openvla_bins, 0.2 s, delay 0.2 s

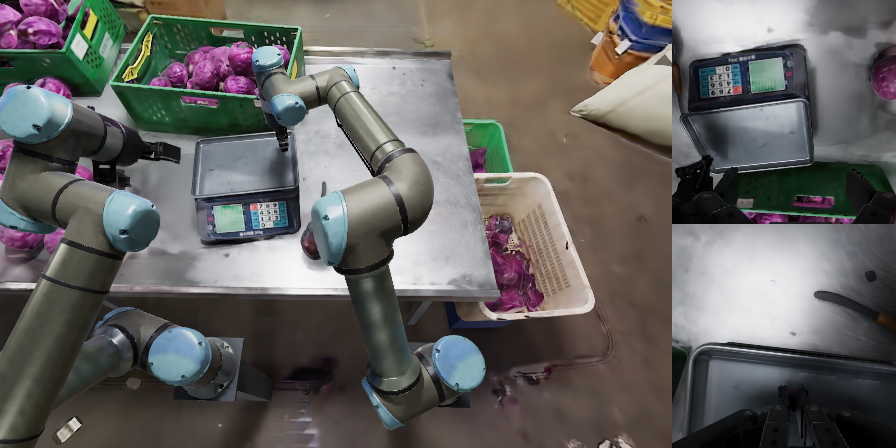R -163 -241 1119, 0 49 87, 23 85 -47, 9. L -389 -143 776, 4 0 100, -100 -3 4, 88. Camera 1032, 0 -48 -87

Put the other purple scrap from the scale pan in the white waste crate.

167 113 133 128 138 146 0 128 128 128 128 128 128 255
